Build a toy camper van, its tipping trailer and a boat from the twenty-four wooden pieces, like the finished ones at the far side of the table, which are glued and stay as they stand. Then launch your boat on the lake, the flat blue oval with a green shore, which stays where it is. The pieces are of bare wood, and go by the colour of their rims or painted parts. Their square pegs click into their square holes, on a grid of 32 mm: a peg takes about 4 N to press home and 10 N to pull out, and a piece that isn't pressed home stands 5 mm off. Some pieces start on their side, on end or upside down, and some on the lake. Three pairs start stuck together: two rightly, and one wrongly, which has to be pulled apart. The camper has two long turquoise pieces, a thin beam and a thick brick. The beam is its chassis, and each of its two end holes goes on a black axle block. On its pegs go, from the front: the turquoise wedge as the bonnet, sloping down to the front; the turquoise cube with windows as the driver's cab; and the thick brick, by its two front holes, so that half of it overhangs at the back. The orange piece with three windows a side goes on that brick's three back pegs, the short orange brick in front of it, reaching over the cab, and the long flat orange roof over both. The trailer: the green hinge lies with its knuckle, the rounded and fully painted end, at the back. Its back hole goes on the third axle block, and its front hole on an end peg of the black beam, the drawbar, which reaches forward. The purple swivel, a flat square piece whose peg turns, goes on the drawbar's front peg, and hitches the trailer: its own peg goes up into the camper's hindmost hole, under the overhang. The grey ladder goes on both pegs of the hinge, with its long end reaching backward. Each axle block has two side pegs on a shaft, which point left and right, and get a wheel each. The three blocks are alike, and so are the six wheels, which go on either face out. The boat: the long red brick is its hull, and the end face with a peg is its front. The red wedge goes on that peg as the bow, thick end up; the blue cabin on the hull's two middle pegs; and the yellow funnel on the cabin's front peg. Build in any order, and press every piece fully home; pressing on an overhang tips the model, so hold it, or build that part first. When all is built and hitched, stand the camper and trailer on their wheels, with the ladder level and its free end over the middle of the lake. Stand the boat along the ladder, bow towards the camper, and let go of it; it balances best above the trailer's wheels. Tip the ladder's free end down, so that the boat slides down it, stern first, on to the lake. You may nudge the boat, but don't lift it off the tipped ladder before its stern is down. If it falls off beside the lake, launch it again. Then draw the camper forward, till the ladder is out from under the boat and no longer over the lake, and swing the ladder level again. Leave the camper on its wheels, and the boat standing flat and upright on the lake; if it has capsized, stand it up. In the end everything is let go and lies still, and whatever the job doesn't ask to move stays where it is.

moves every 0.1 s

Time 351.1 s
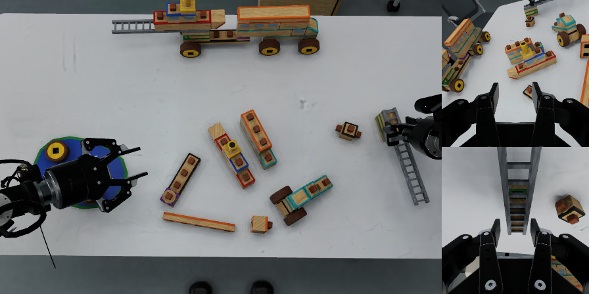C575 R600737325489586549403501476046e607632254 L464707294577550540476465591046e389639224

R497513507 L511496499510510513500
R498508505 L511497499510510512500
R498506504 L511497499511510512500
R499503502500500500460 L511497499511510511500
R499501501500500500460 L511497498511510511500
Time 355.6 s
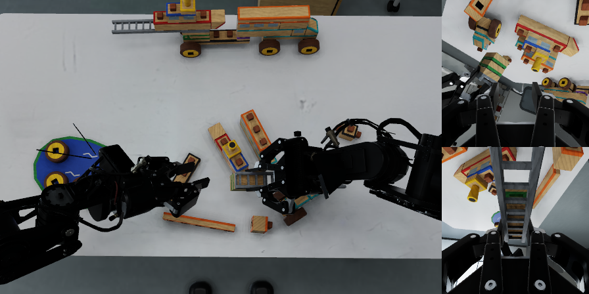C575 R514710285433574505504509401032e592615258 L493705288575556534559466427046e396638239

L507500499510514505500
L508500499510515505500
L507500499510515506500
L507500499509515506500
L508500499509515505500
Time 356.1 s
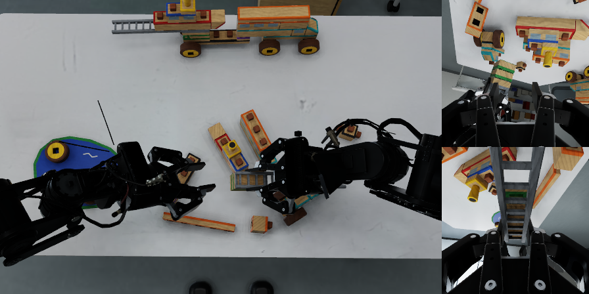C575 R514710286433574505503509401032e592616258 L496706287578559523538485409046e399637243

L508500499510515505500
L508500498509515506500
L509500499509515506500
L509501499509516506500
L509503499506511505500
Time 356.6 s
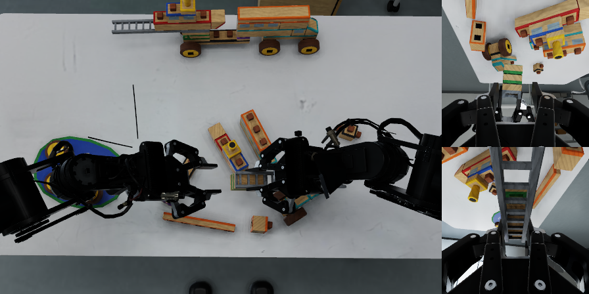C575 R514710286433574505503509401032e593616258 L500706286576564512513503401046e404636249

L508503501504506503500
L507504500502505502500
L506504500502504501500
L506504500502504501500
L506504500502504502500
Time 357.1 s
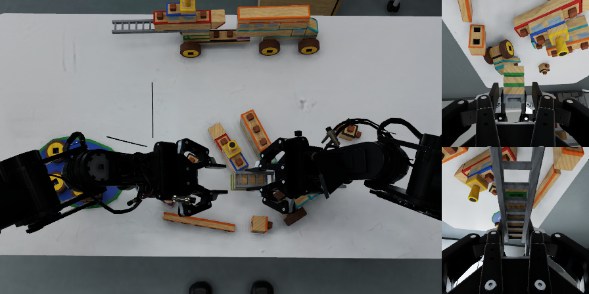C575 R514710286433574505503510401032e593616258 L504708286575566508504508400046e408636252

L504503500502503502500
hold
hold
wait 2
L505505501499500500500
L509508501
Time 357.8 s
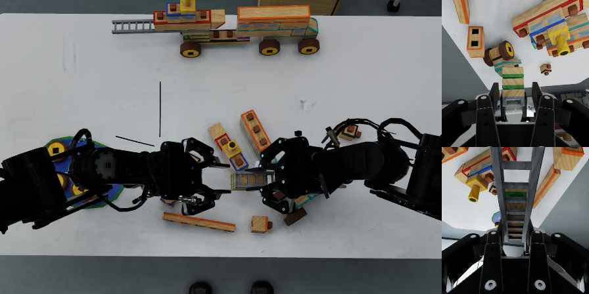C575 R514710286433574505503509401032e593616258 L506710286574566508502509400046e410637254

L510509499
L508507499499500499500
L506506499
L505506499
L506506499498500499500
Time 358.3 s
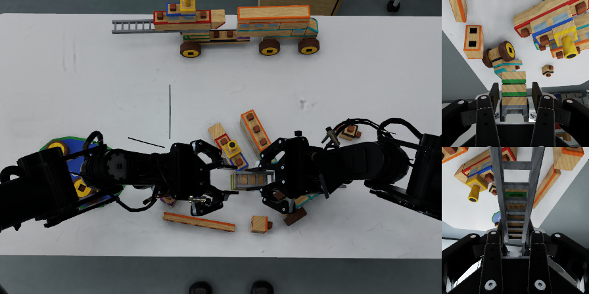C575 R514710286433574505503509401032e593616258 L509713286575566507503508400046e413639256

L504504499
L504504499
L504504499
L503503499500500500460
L501501500500500500460
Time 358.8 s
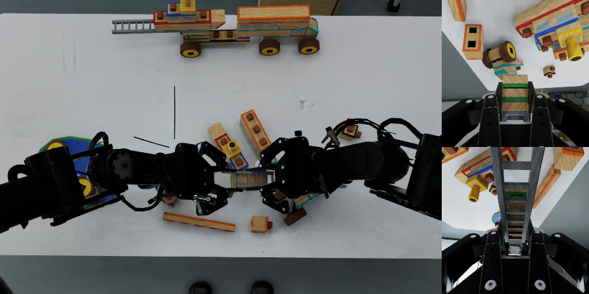C575 R514710286433574505503510401032e593616258 L511715286575566506503507400032e414641257

L500500500500500500467
L500500499499500500469
L500500499499500500469
L500500500500500500469
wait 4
R500500500500500500516
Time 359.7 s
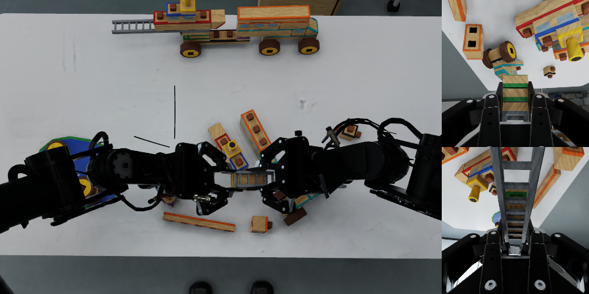C575 R514710286433574505503510401033e593616258 L511715286575566506503506400032e414641257

R500500500500500500516
R500500500500500500513
hold
hold
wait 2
R509490499
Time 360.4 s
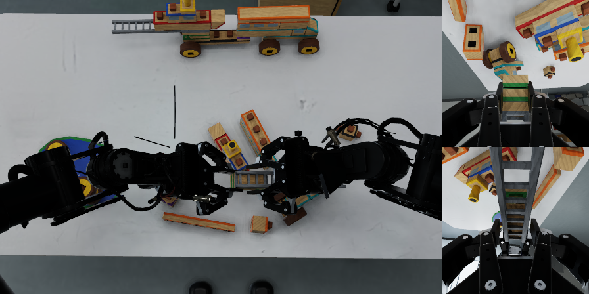C575 R515709285433574504504509400046e594615257 L511715286575566506503506400032e414641257

R519480499
R528480497503499499500
R532486492505497498500
R529489490504497499500
R529491489505496499500 L494497504500495499490
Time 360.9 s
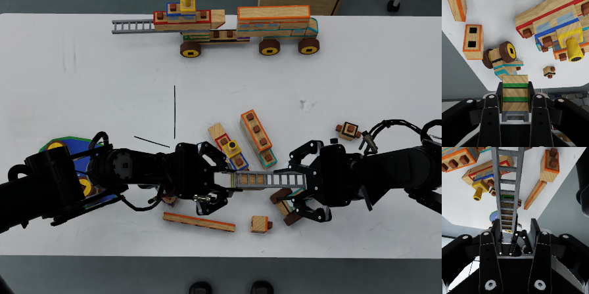C575 R529702281435576505510515402046e603610247 L511715286575565507504507400032e414641256

R531493487507495498500 L488493507500490498490
R530495487506495498500 L485492508500489498490
R530495487506495498500 L486493508500489497490
R532495487507495498500 L485493508500488497490
R530494487506496499500 L486493507500488498490
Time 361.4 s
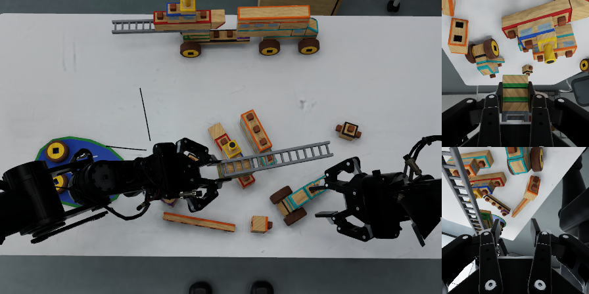C575 R545700273438578507522526406046e614608234 L504711291575562523524507403032e407640251

R516495493503498500500 L485497509501486497490
R503497499e497493498 L483502510501484496490
Re492490504 L482509508500483497490
L484512507500483497490
L486516506500483496490
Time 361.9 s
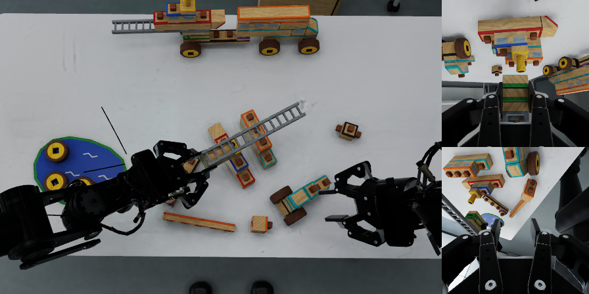C575 R547699272438578508523528407046e615607231 L495713297568557547553507415032e402645246

L487520506499483496490
Re493492503 L489524504499484496490
Re491491504 L490525503500484496490
L489528504500484496490
L490528504499484496490
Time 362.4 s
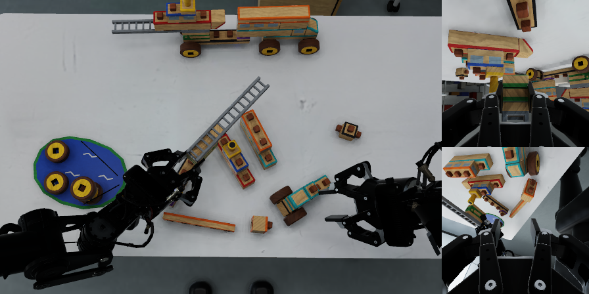C575 R547699272438578508523527407046e613605231 L488725302553552567577503436032e403656244

L495518501499491498490
L498514500500493498490
Re491492504 L495514504500491498490
Re491491504 L495517501499492498490
L497512502500494498490e503520490
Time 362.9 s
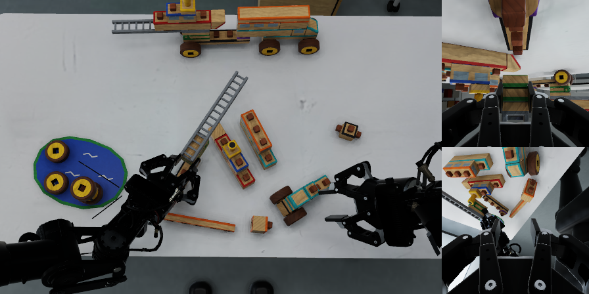C575 R547699272438578508523527407046e611603232 L485732303545550574586501448032e406665243

L499507500500497499490e500515489
L499507499
L500508500500499500490
Re492494504 L500508500
Re492493504 L501508499
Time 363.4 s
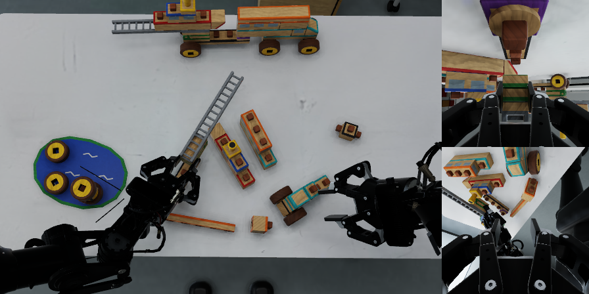C575 R547699272438578508523528407046e610602233 L485736303543550576587500451032e407670240

L500508500500499500490e501512491
L500507500e501513489
L500505498
L500502499
hold
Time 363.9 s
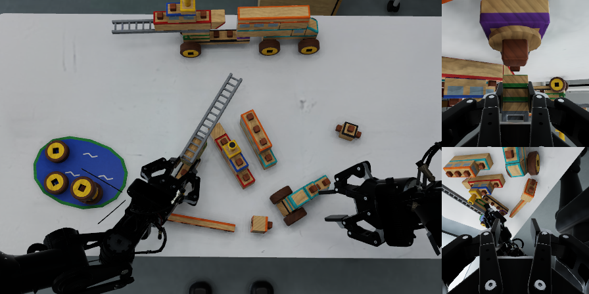C575 R547699272438578508523527407046e609601233 L484738303542550576587501451032e407673238

hold
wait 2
L500501499
L500502499
L500503499
L500504499e501508492
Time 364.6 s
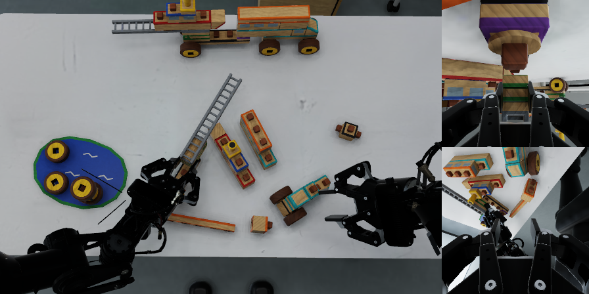C575 R547699272438578508523527407046e609601233 L485738303542549576587501451032e408674237

L500505499e501509490
L499505499
L500505499
L501505500
L500504499
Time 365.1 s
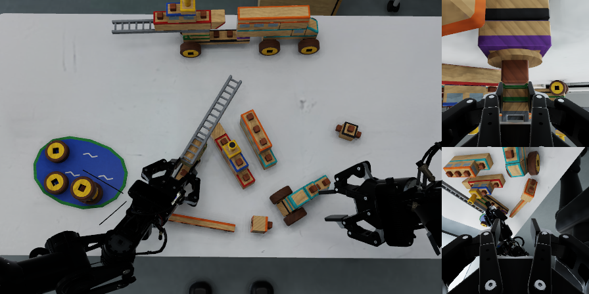C575 R547699272438578508523527407046e609601233 L484741303542550576587501451032e408676235

Le500504495
Le500504495
hold
hold
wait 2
L500502500
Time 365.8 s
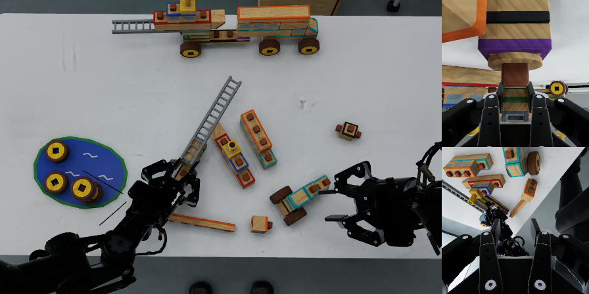C575 R547699272438578508523527407046e609601233 L484741303542550576587500451032e408677233

L499505500
L498507499
L497509497499499501490
L497507497e500506492
L497505497e500505493
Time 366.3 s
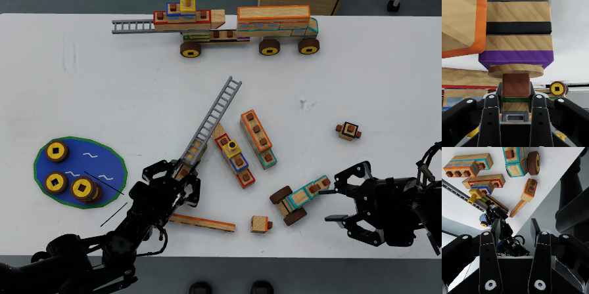C575 R547699272438578508523527407046e609601233 L484742303542549576588501452032e408679232

L497505497
L498504498
L498503499
L498503499
L498503499
L498503499
L499503499
L499503499
L498503499
L498503499
L499503499
L499503499
L498503499499500501515
L498503499499500501515
L499502499499500501512
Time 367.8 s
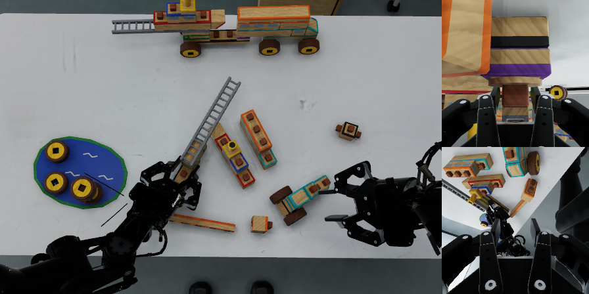C575 R547699272438578508523527407046e609601233 L484744302541551576588501452043e408679231

L500498501
L500498501
L501498501
hold
L494491490
L488484479
L475477475500499500500
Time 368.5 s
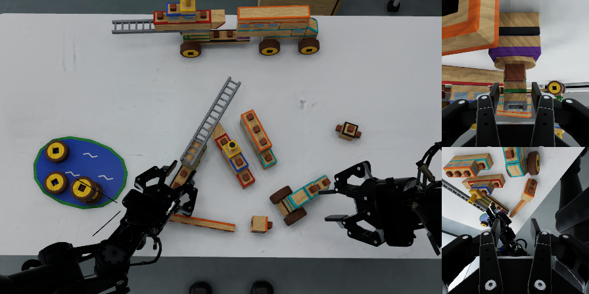C575 R547699272438578508523527407046e609601233 L481739297541550576588501452045e403675228

L467471476500498500500e469475471
L461468480500497500500e469469469
L460468482499497500500
L458468484499497501500
L457468484500496501500
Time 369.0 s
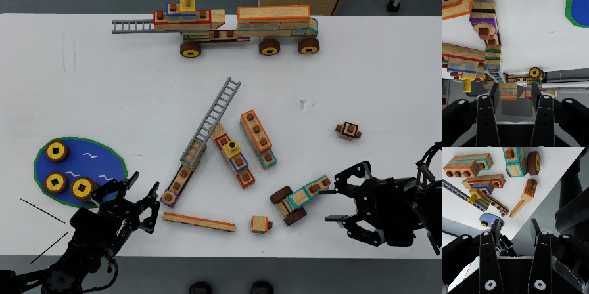C575 R547699272438578508523527407046e609601233 L462721288538550578590500456045e390657216

L459480485500497501500
L462493486499497501500
L463498486499497501500
L466507486499498501500
L466516487499497502500
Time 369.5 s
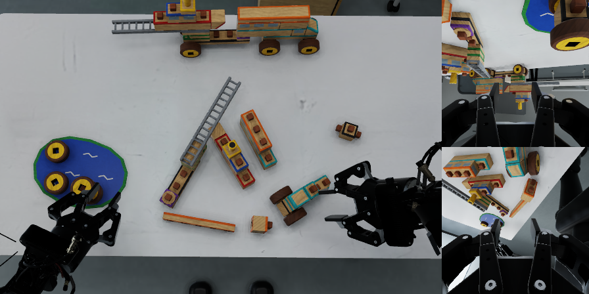C575 R547699272438578508523527407046e609601233 L444718282535549580592499460045e386642208

L467519487499497501500
L469521487
L470522488499498501500e500504490
L474520489499498501500e500506490
L482516490
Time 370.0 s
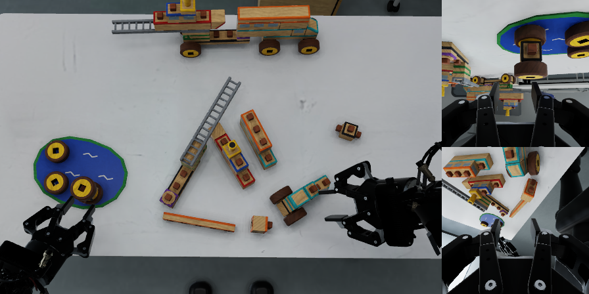C575 R547699272438578508523527407046e609601233 L430727277533550580593500463045e385642205

L488515496499498500500
L493514501
L496514502
L496511502
L497509502
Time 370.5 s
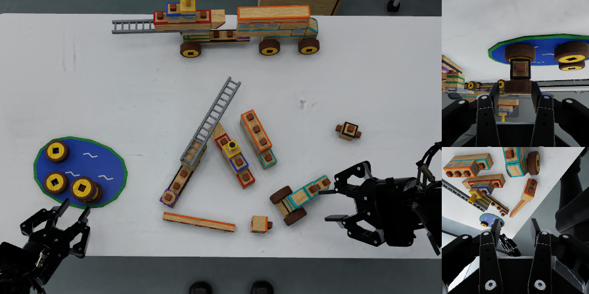C575 R547699272438578508523527407046e609601233 L427733277531550581593500464045e386647204

L497508502e501509493
L498507502e501509491
L497509499
L497509500499499500500
L498505500
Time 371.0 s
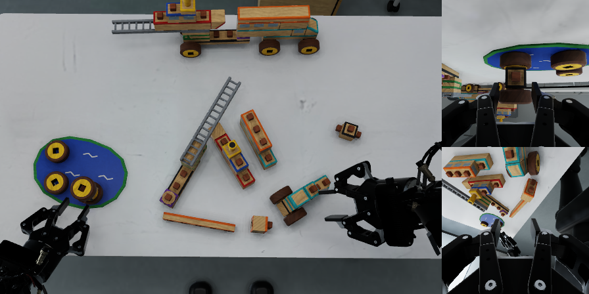C575 R547699272438578508523527407046e609601233 L425736278531550581594500465045e386650203

hold
hold
hold
L503506508
L506511516
L507508517
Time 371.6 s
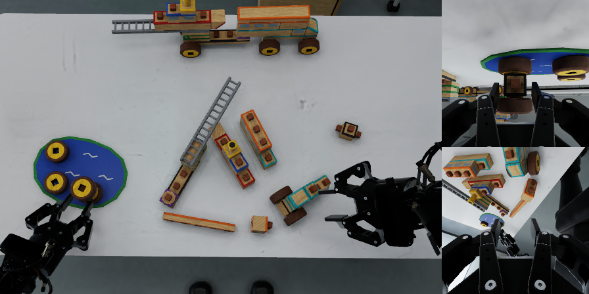C575 R547699272438578508523527407046e609601233 L427739281531551581594500465045e387654203

L506506513
L504505509501501500500
L503503507e503509496
L501501504500500500460e502506494
L500502499500499500460
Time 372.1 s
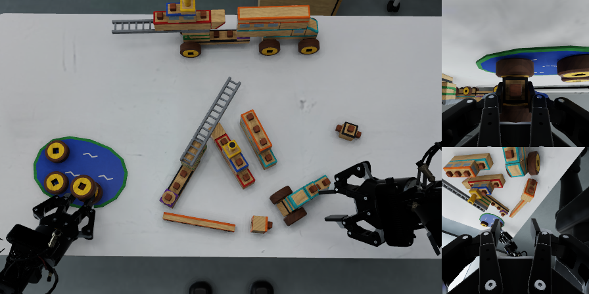C575 R547699272438578508523527407046e609601233 L428741285531550581593500464032e388658203

L501501498500500500468
L501501499499500500469
L501501499499500500469
L500501499500500500469
L500486498499501501490
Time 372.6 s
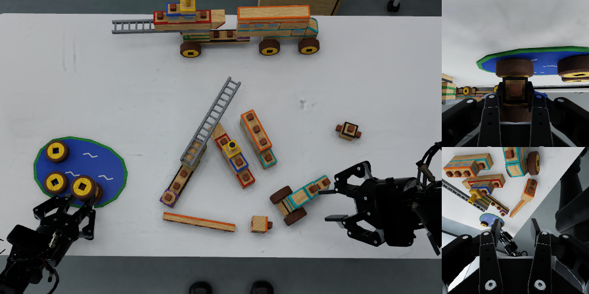C575 R547699272438578508523527407046e609601233 L428740285531550581593500464031e388657203

L500471498498502502490
L497474498496505508490
L495486495492508513490
L496491495491510514490
L496492496492510514490
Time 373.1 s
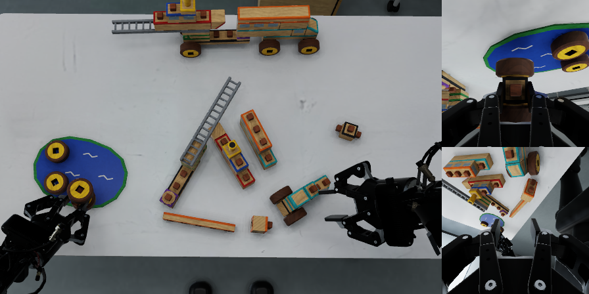C575 R547699272438578508523527407046e609601233 L427734281530566569587510452031e385642204

L496495496492510514490
L497496497492510513490
L497496497492509513490
L497497497492509514490
L498498497492510513490
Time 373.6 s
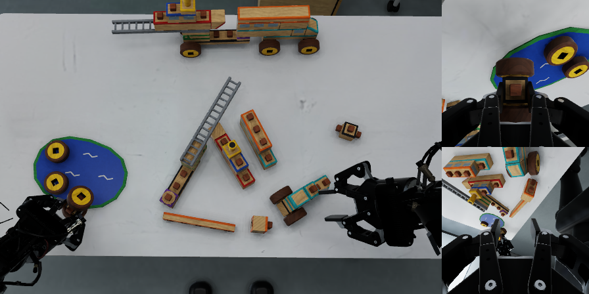C575 R547699272438578508523527407046e609601233 L425734277521584550573521435031e385637207

L498498498493510513490
L498498498493510513490
L500498497492510512490
L500499498492510512490
L501499498492510512490
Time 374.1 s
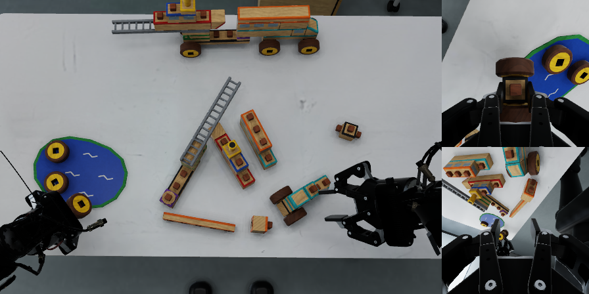C575 R547699272438578508523527407046e609601233 L422735273506594532554524420031e386640212

L502500497492510512490
L501500497492510513490
L501500497491510513490e506503529
L502500498492510512490e511485542
L500498501493510513490
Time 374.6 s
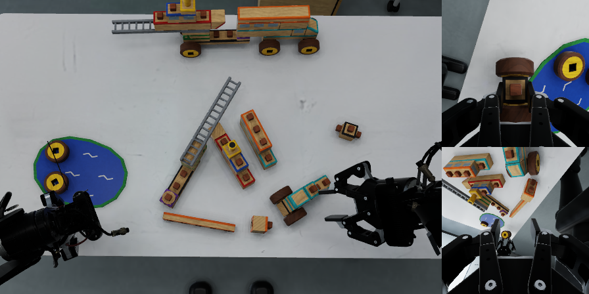C575 R547699272438578508523527407046e609601233 L422738267487598515535518408031e390640226

L496496503493511515490
L495496504493512516490e535467555
L496496505493512515490
L498499503492512514490
L498501500492511514490
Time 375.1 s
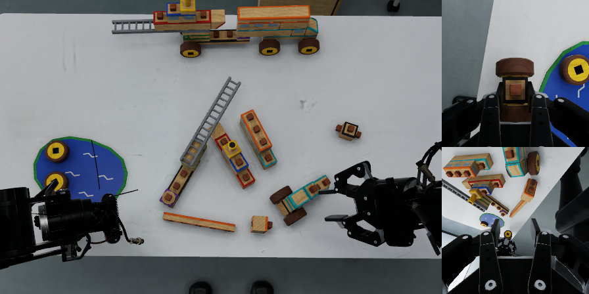C575 R547699272438578508523527407046e609601233 L419738264464593502514508401031e407629250

L498505499492511514490
L499507499492511512490
L500505500495507508490
L501504501498503503490e523499511
L500506502e518498508
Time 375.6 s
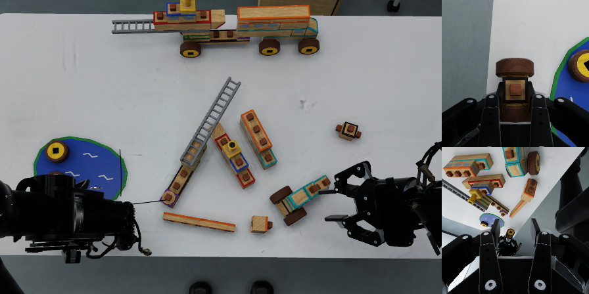C575 R547699272438578508523527407046e609601233 L418741263451587498503499400031e423629261

L500506504501502501490
L500506503
L501507500
L501505500e518498506
L501503501e518495506
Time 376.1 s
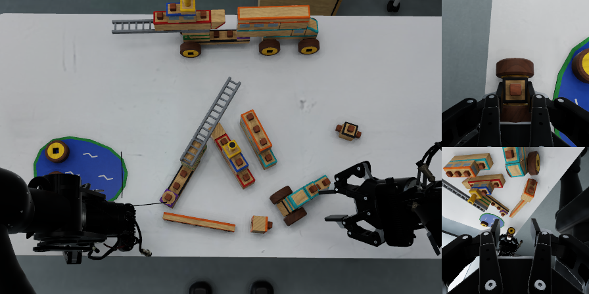C575 R547699272438578508523527407046e609601233 L418744262450587498503499400031e428629263

L502500505
L502500504
L502500503
L502500503
L501500502
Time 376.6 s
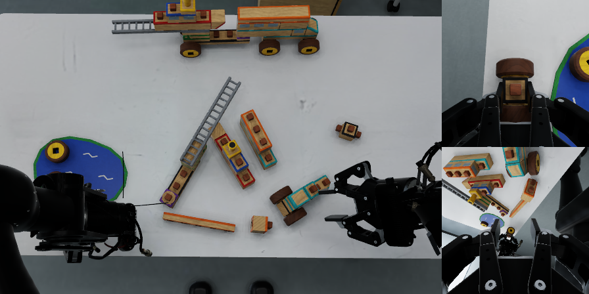C575 R547699272438578508523527407046e609601233 L418744263450587499502500400031e430629263

hold
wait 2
L500500500500500500516
L500500500500500500516
L500500500500500500513
hold
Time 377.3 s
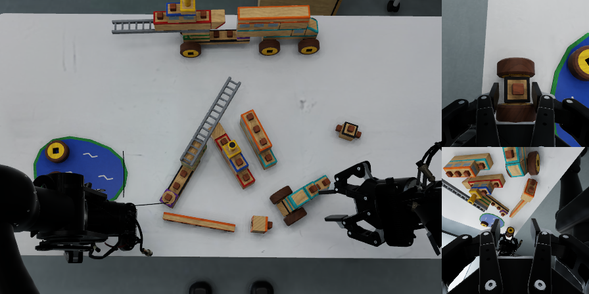C575 R547699272438578508523527407046e609601233 L418744264450587499501500400045e430628263

hold
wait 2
L509487501500499499500
L518475502501498498500
L524479507505495492500
L525488510508493487500e499474492
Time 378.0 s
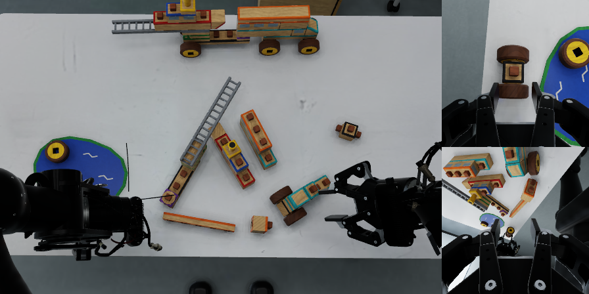C575 R547699272438578508523527407046e609601233 L426737265458591501507504400045e429622261

L523494510509491485500e497478492
L520495512510492487500
L520498510509491486500
L521499509508491485500
L520499509508491485500
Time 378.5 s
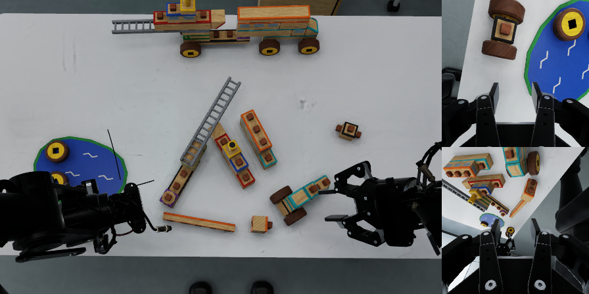C575 R547699272438578508523527407046e609601233 L438736272482598513524517405045e422617257

L520500508508491485500
L519501507508491485500
L519501507508491485500
L519501507508490486500
L520501508508491486500
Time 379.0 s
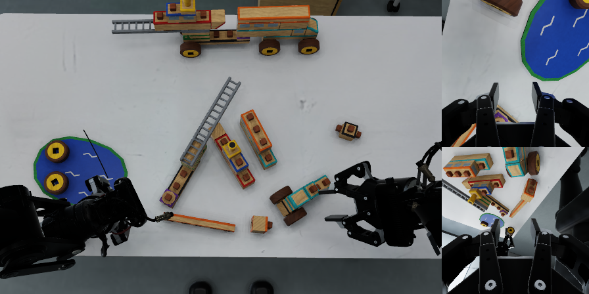C575 R547699272438578508523527407046e609601233 L449735278506596528544523413045e413620252

L520502507507491485500
L519502507507491485500
L519501507508491485500
L519502506508491485500
L519503506507491486500
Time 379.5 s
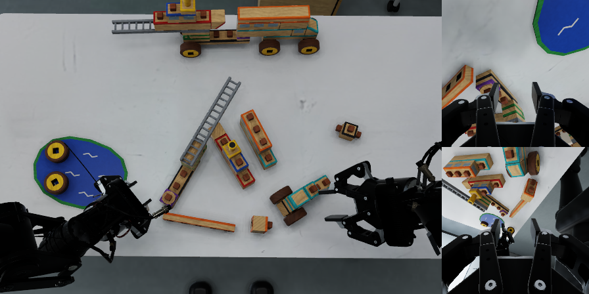C575 R547699272438578508523527407046e609601233 L460735284526585546563521426045e407629250

L519503506507491486500
L520502507507492486500
L519503506507492486500
L520503508508491485500
L520505507507491485500
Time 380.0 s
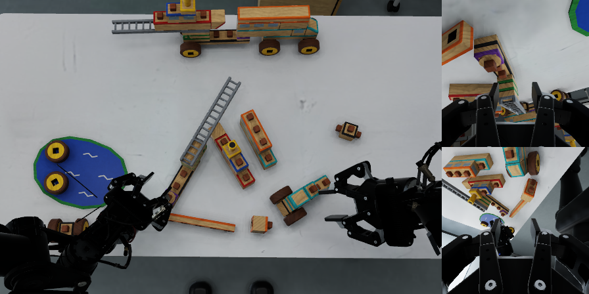C575 R547699272438578508523527407046e609601233 L470734290538567563579512440045e406643250

L521505507507492486500
L519505507507493487500e488550475
L510506503503494492500
L501511502500495496500
L505508506501497496500
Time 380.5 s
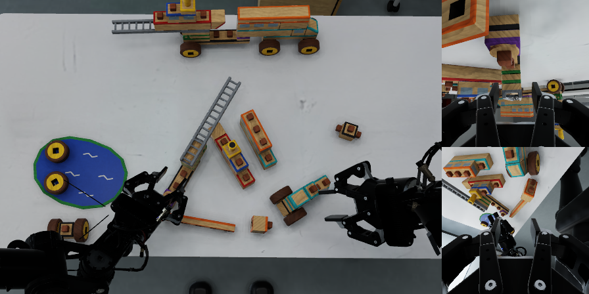C575 R547699272438578508523527407046e609601233 L477736294541555573586504448045e405660244

L508507505501498496500
L507506504501499497500e501516492
L506505503501499498500e499516489
L503506502500498498500
L504506502500499498500
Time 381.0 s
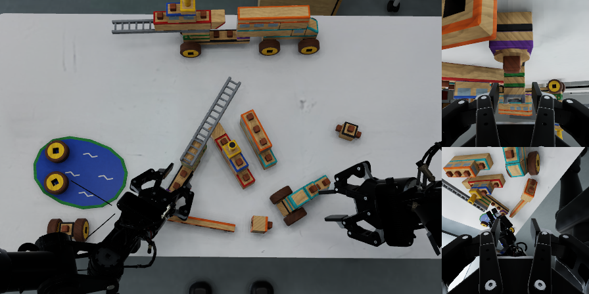C575 R547699272438578508523527407046e609601233 L480738297542551575587501451045e406666242

L505504504501499498500
L504503502e500512491
L502502500e498509491
L499503498
L498502499
